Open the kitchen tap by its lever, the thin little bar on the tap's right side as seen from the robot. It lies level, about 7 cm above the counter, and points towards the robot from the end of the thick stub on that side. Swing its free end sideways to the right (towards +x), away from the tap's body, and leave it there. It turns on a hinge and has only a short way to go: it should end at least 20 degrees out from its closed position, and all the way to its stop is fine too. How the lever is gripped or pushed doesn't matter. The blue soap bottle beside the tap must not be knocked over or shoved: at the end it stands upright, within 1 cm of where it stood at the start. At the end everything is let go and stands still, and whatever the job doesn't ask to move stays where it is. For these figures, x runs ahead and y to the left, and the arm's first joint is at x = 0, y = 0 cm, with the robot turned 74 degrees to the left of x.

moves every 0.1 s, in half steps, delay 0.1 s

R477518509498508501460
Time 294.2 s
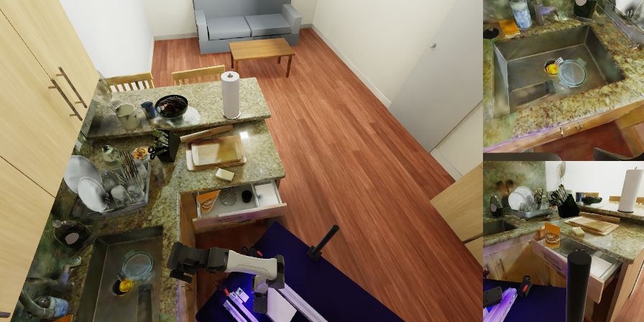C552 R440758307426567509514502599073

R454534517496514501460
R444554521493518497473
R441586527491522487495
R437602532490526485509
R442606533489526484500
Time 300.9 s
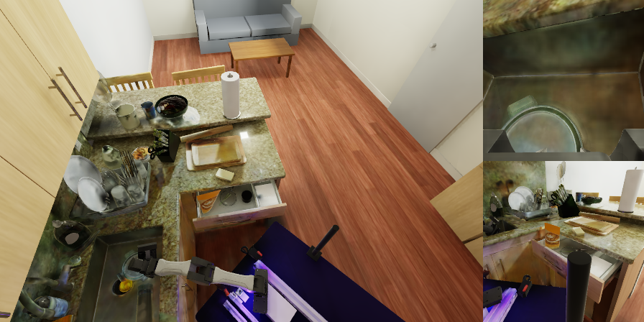C552 R365838338456565562590533529040

R501548504
R499544503
R501538502
R501530502
R501524502
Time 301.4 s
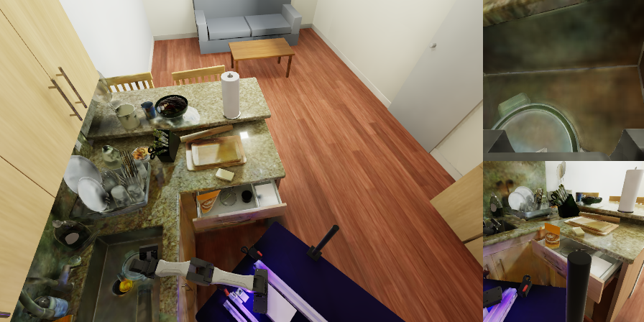C552 R366843338457566562590533527040

R499522503
R501524502
R500524500
R501524502
R501522502
R500514500
R498504501
R497492502
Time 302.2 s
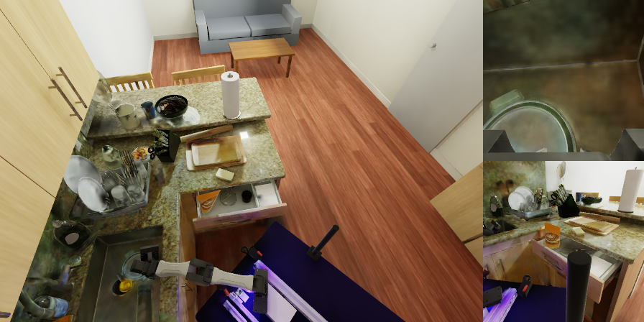C552 R366847338459566562591532527040

R497490502
R497492502
R498494501
R498496501
hold
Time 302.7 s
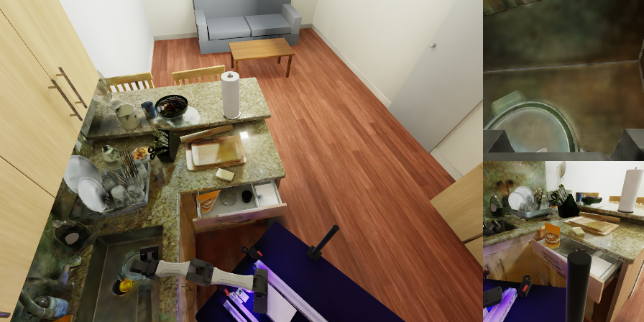C552 R366846338458566562591532527040

hold
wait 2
R506508501
R510518500
R513522501
R522530500500502493500
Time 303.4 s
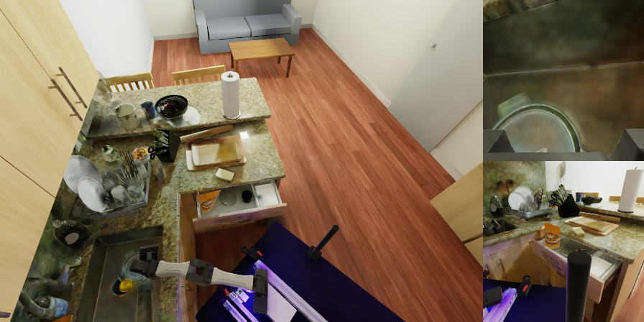C552 R365847338456565563590535527040

R514520500
R512518499
R516528499
R516534499498500494500
R518534497500500493500
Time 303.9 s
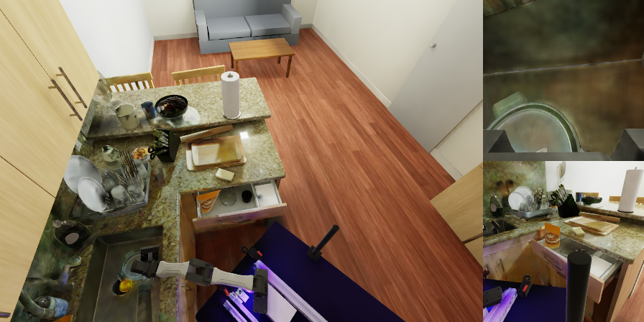C552 R364847339456564563590536526040

R519536496499500491500
R520540498499500491500
R520540498499500491500
R520540498499500491500
R522540497498500490488
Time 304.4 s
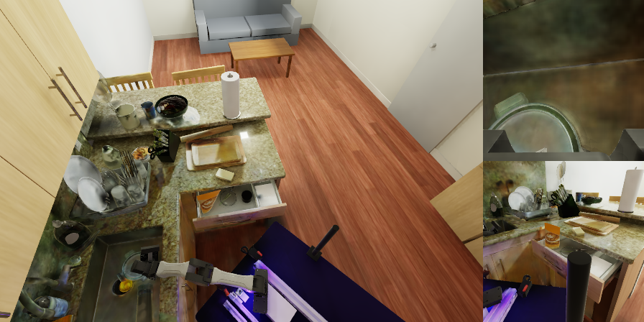C552 R364848339455563563589536526040

R522540497498500490488
R520538498499500491500
R522538497498500490500
R518534497499500491500
R510520498
